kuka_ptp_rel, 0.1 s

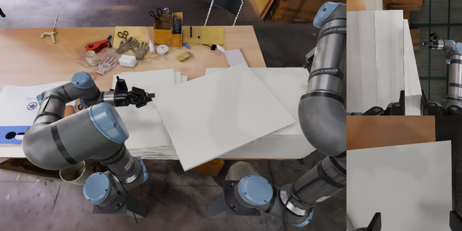R joints -113 -103 -66 -106 101 -21, 482 -616 393, 1 21 -98, -5 -98 -21, 88. L joints -60 -90 -117 -152 27 89, 384 109 317, 5 -100 0, 0 0 100, 22. Camera -153 -11 1030, 52 3 -85, 1 -100 -2

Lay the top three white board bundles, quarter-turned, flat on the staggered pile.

L: PTP_REL {A1 0.50, A2 0.88, A3 -0.79, A4 -0.03, A5 0.18, A6 -0.07}
L: GRIP(0.1)
